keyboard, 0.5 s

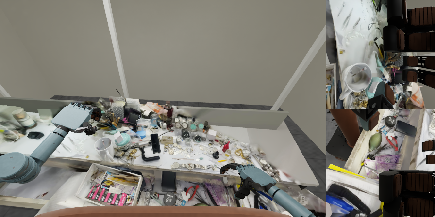R 326 680 258, -32 88 -34, -8 -38 -92, 106, tips -75 -55 119, -105 -172 114, -85 -192 107, -14 -81 61, 5 -92 52. L -328 456 452, -3 97 26, -10 -26 96, 35, tips -73 78 104, -75 121 111, -53 135 111, -12 83 62, 8 92 53. Base. Camera 704, 0 63 78, 100 1 0

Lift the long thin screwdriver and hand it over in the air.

R> a1 r11 w9 i2 e3 l10 x1 middle 2 3 2
